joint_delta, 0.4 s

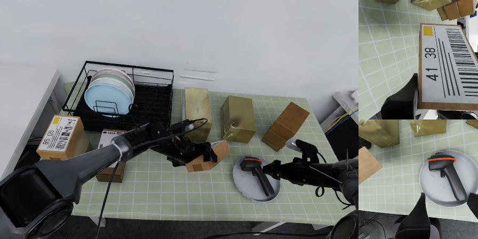R joints -46 79 -39 36 52 -55, 235 -396 164, 44 24 -87, -16 -93 -33, 70. L joints -45 118 -90 -53 39 -1, 284 -163 179, -1 -74 -68, -24 -66 72, 82. Camera 0 4 765, 60 -16 -79, -12 -99 11

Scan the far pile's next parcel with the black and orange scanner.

R533537516410391373499 L497486526653501567459
